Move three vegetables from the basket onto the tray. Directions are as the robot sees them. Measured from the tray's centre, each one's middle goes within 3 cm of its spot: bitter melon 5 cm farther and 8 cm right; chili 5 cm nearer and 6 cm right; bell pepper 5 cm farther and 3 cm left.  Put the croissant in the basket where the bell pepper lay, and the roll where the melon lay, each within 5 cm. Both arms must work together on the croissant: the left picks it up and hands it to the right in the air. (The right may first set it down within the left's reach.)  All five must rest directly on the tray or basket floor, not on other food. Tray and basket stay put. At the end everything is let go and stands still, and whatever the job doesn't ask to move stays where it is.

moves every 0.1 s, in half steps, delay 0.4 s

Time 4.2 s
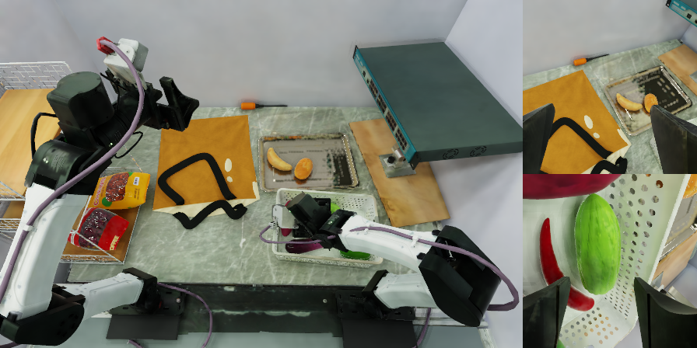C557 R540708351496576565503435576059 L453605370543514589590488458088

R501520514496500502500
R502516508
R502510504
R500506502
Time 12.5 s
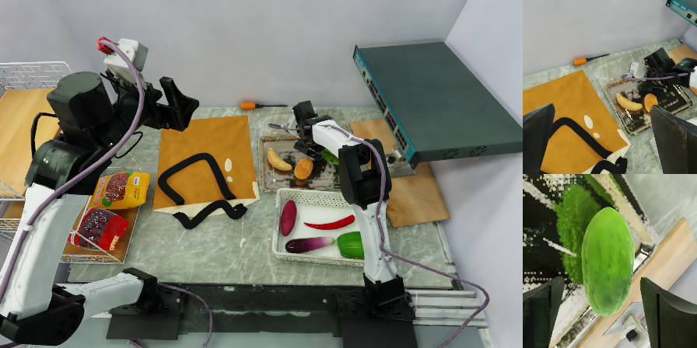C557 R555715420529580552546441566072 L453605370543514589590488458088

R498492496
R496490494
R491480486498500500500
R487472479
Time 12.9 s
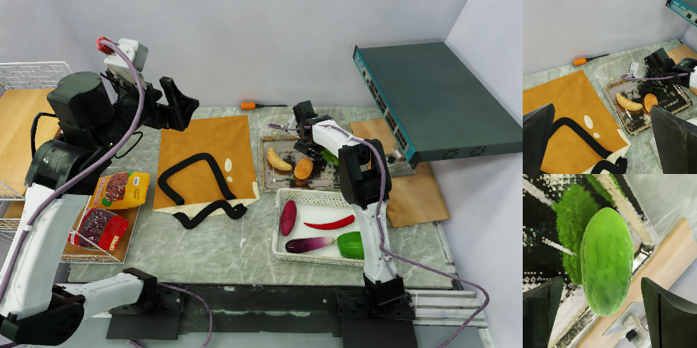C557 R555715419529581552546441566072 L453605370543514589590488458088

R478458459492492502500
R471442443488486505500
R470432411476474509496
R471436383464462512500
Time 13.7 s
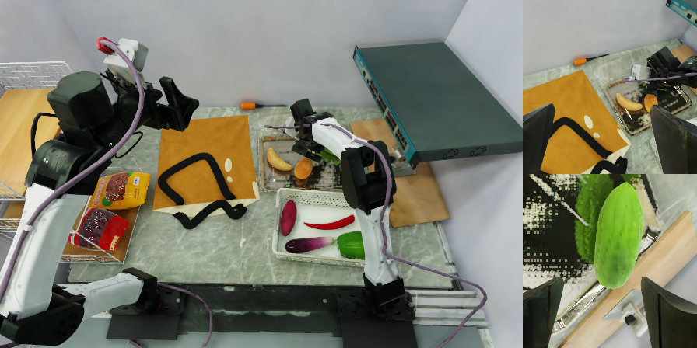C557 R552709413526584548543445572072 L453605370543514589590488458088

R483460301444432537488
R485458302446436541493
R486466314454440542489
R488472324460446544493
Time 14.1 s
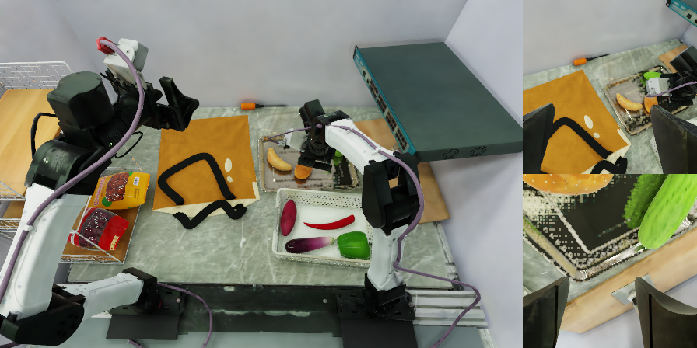C557 R550699392509594534527465590060 L453605370543514589590488458088

R487504356470456539491
R489530384478466535495
R490562420483478525500
R492578446485486519500
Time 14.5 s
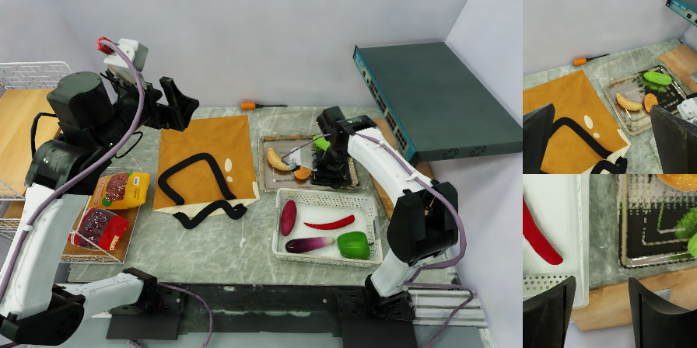C557 R549688364483598513499487599046 L453605370543514589590488458088

R493572468489492513500
R493560478490496508500
R491538486492498508500
R492524490494498508500
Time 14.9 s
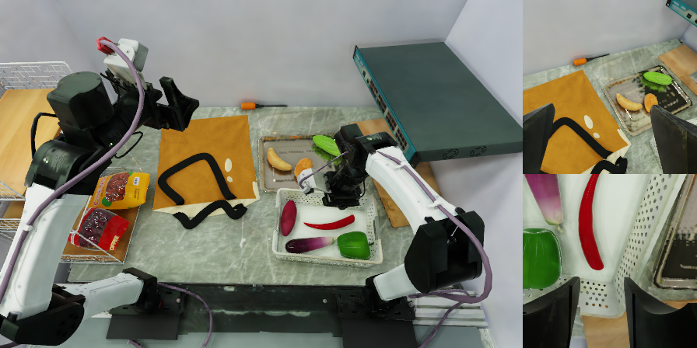C557 R550689349470595501487495599039 L453605370543514589590488458088

R492516490494500508500
R491516488492500506500
R491516486492500506500
R493516484492500506500
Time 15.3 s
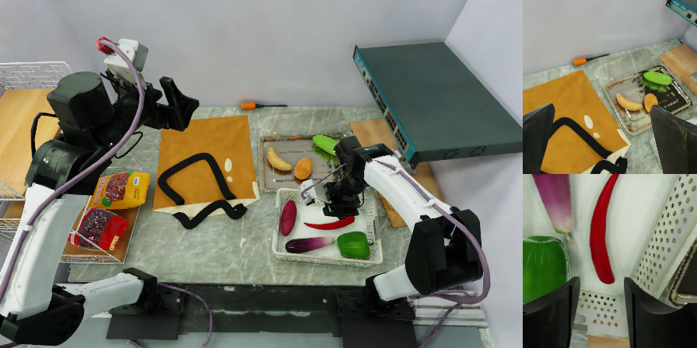C557 R550697345469595497484498599039 L453605370543514589590488458088

R493514486492500506500
R496510492494500504500
R496504498
R498504498
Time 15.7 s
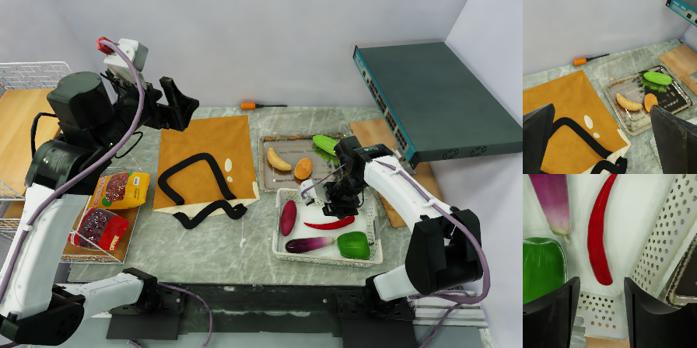C557 R550698345468595497484498599039 L453605370543514589590488458088

R500504500
R502504500
R502504500
hold
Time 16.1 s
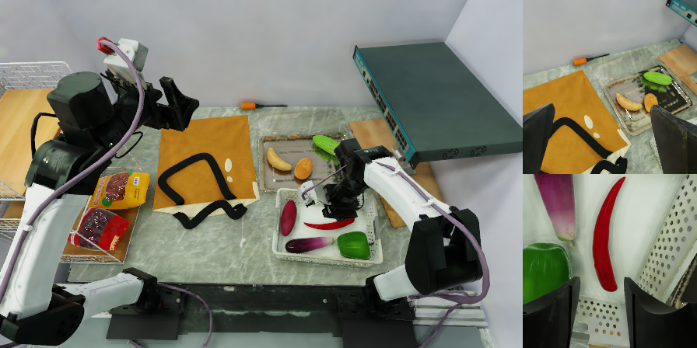C557 R549699344465594495485499599039 L453605370543514589590488458088

hold
hold
R512506505505498488500
R523514513509496478500
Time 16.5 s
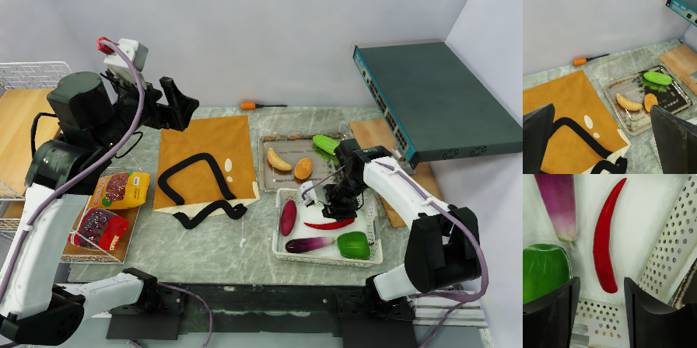C557 R549699344465594494484500599039 L453605370543514589590488458088

R525532517513492469500
R523548517514490465500
R517562513513490473500
R511566514511494481500
R509560514510498490500
R503556516508498492500
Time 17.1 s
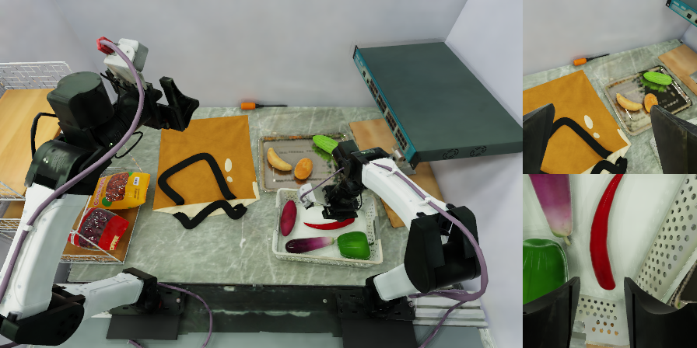C557 R551702345472596496482499598039 L453605370543514589590488458088

R503548512508498494500
R502544510506498494500
R504532504504500494500
R506522502502500492500
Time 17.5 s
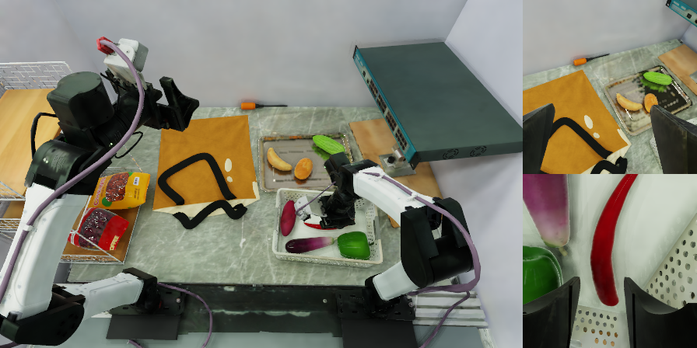C557 R552712344479598495479500598039 L453605370543514589590488458088

R506510502502500492500
R506504502502500492500
R506500502502500494500
R506500502502500494500
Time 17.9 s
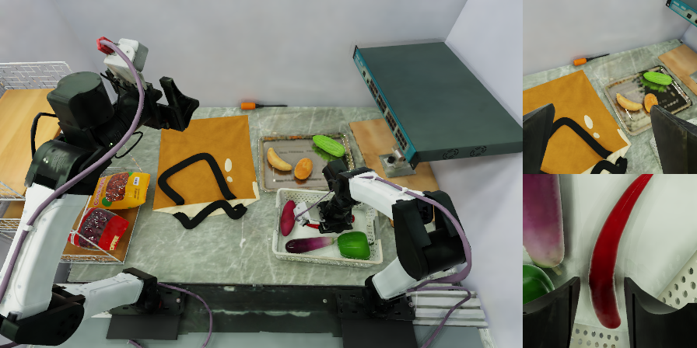C557 R552719343479598495478501598039 L453605370543514589590488458088

R506500500502500494500
R504500500502500494500
R504500500502500494500
hold
R504500500502500496461
R502500500502502498461
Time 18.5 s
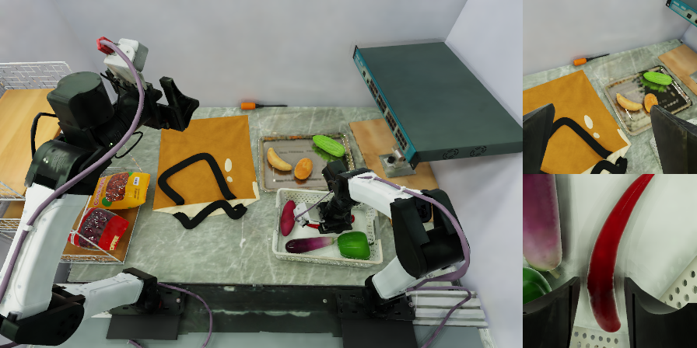C557 R552720343480598495478501598039 L453605370543514589590488458088

R500500500500502500475
R500500500500502500478
R500500500500500500478
R500500500500500500479
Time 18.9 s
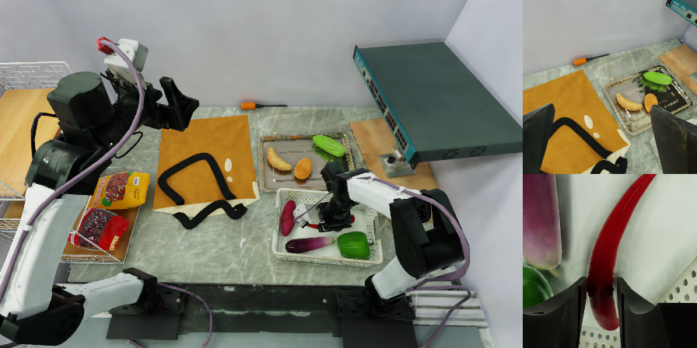C557 R553720343482598495477501597024 L453605370543514589590488458088

R502496496
R504490490496500498490
R505476486494500498490
R505462484494500498490
R503444488
R500428498
R495428514506500504490
R493440518508500504490
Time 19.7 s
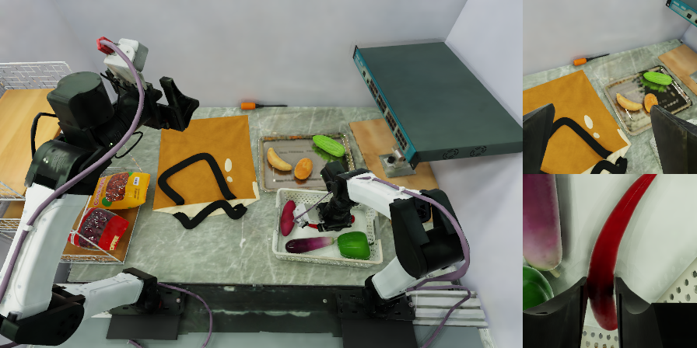C557 R553720343483598494478502597022 L453605370543514589590488458088

R496460510506500504490
R496470506
R496474506
R496474508
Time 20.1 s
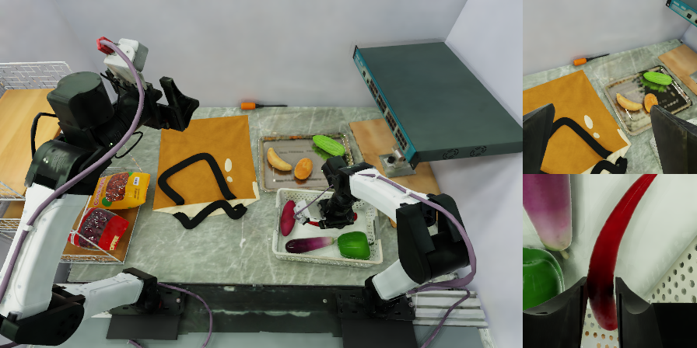C557 R553713343483598494478502598022 L453605370543514589590488458088

R496474508
R496474508
R496478508
R498486504
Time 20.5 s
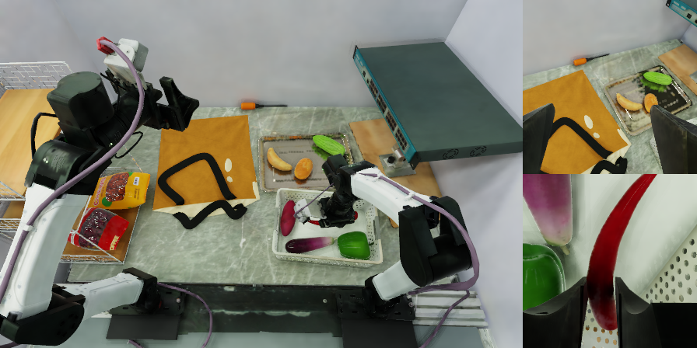C557 R553712343483598494478502598022 L453605370543514589590488458088

R500496500
hold
hold
hold
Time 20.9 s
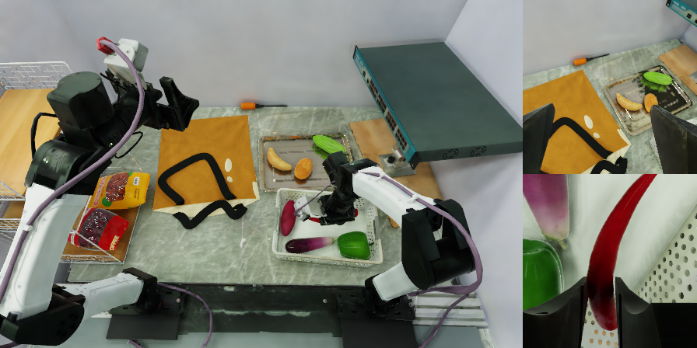C557 R553709344482598497478499598022 L453605370543514589590488458088

hold
R502490492496500498490
R503478482490500498490
R503452486490508496490
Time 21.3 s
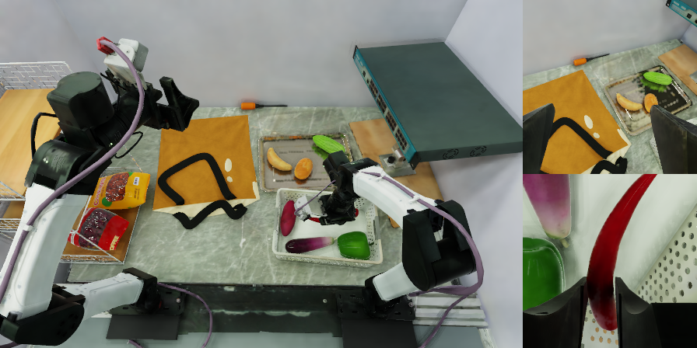C557 R553709344482598496478500598022 L453605370543514589590488458088

R504434494492514496490
R503428530496536496490
R505432558496554496490
R507460600494582494490
R508494628490600492490
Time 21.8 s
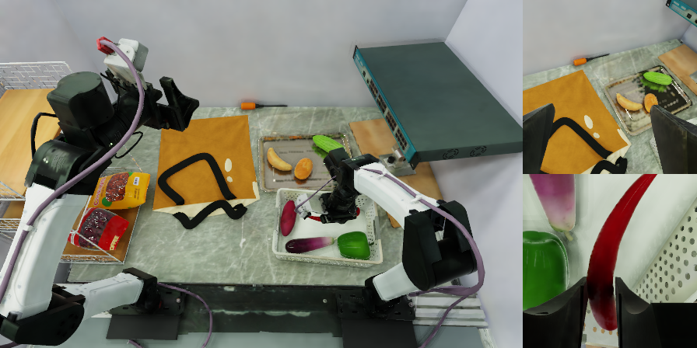C557 R553705344483598495479502598022 L453605370543514589590488458088

R509522646488610493490
R509532656490612492490
R509540652496600494490
R508548642500586496490
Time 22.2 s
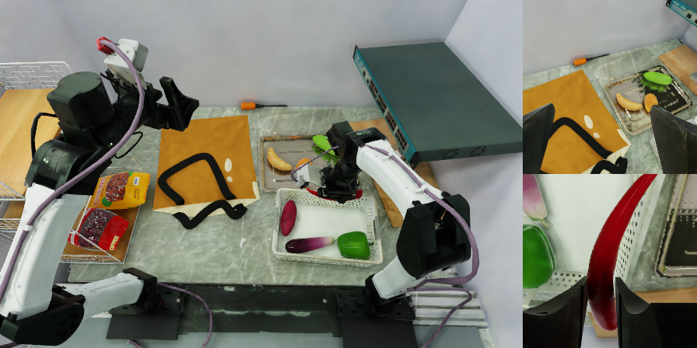C557 R552693354481598502497498600022 L453605370543514589590488458088

R507570604502562498490
R506584580504542498490
R502596542502522498490
R501600532506510496490
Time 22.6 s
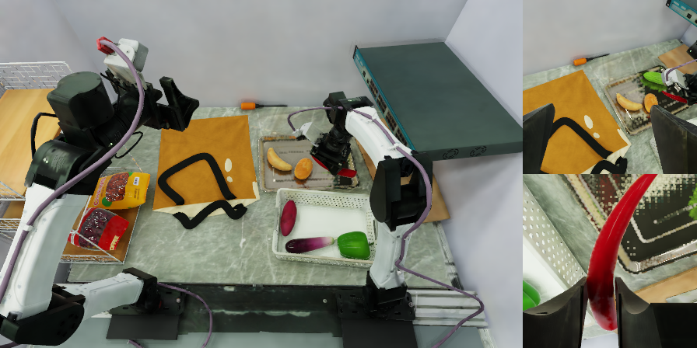C557 R552696382484598508550501587022 L453605370543514589590488458088

R503592516504506496490
R506586502498504494490
R506568502498504494490
R506556500498504494490
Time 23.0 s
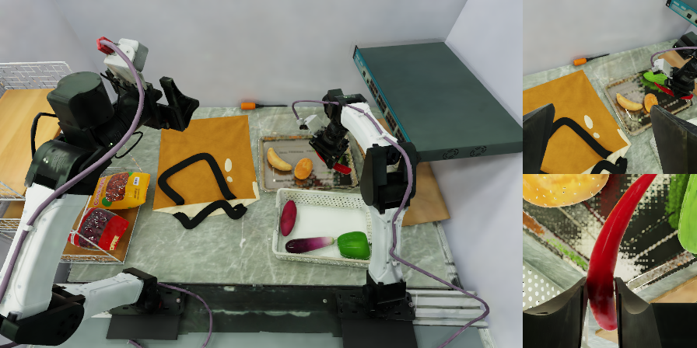C557 R552705392486598510566502575022 L453605370543514589590488458088

R506546498498504496490
R506540498498504496490
R506536500498504496490
R506534500498504496490
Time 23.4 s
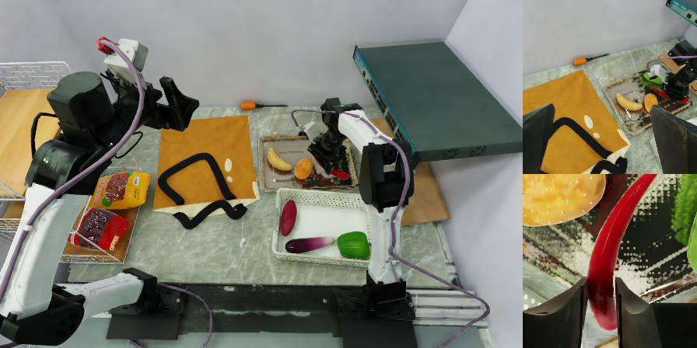C557 R552713392486599510566502575022 L453605370543514589590488458088

R506534500498504496490
R506530498498502496490
R504520498
R502508502
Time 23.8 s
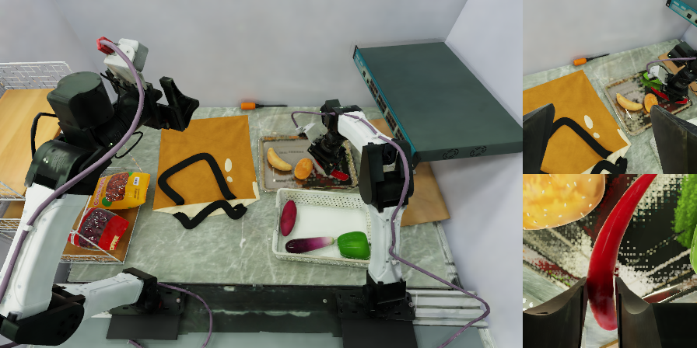C557 R552715392486599510567502575022 L453605370543514589590488458088

R500498504
R500496502
hold
hold
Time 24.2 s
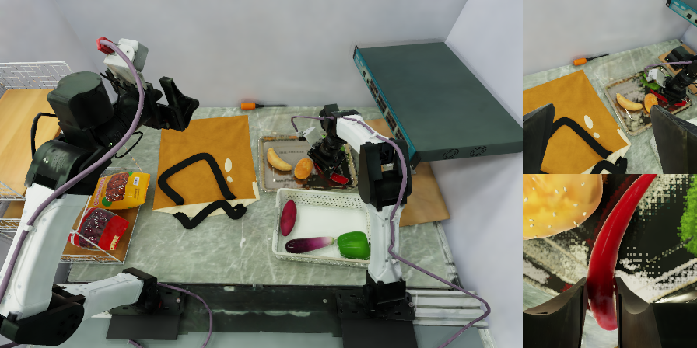C557 R553719391487599508567502574022 L453605370543514589590488458088

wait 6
R500498500498500500524
R500498500500500500524
R500498500500500500522
R500498500
R500498500
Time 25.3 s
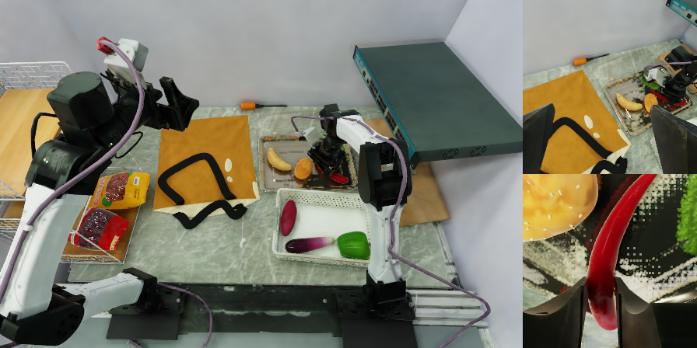C557 R553719392488599509568501574022 L453605370543514589590488458088

R500498500
R500498500
R500492496498500498500
R500488492496500498500
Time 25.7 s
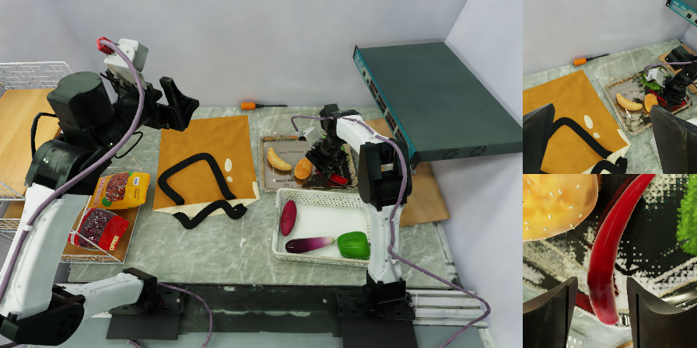C557 R553719392488599509568501574044 L453605370543514589590488458088

R502476490496502498500
R502462492496504498500
R498448500500518496500
R494436506502530494500
R485436515506554492506
R473442519508574490506
R459458524512596489510
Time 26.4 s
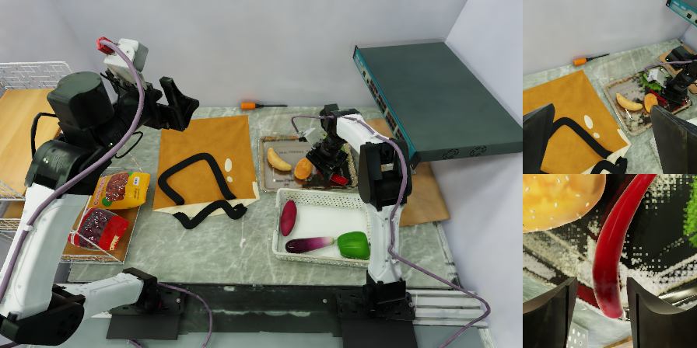C557 R554717390489599506568503573044 L453605370543514589590488458088

R447474526514610489506
R443490529518620493510
R445500531520624495507
R447500532524620499511
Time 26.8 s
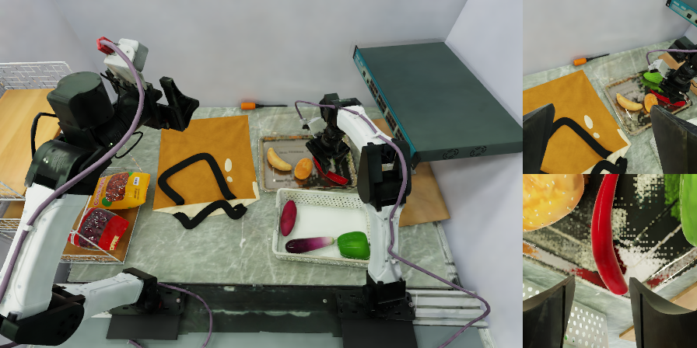C557 R552710392493599510581500559049 L453605370543514589590488458088

R450496540530616501507
R454494538530598501508
R458496536530582503500
R467498530524554501500
